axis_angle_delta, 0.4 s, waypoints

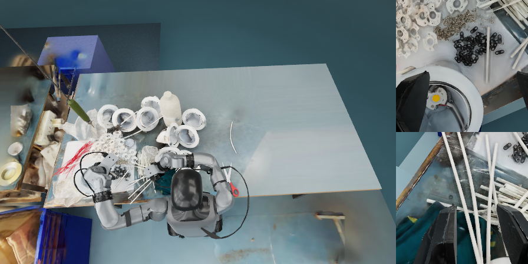R 170 205 93, -23 61 -76, 86 49 13, 36. L 187 389 175, 39 1 -92, -56 -79 -25, 80. Camera -129 -23 1151, 46 -2 -89, -4 -100 0

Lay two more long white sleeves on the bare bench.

right position: -2.4 4.0 -4.1; rotation: -0.53 0.66 0.54 4.2; gripper: 3.7
left position: 0.0 0.0 0.0; rotation: -0.36 0.91 -0.22 0.1
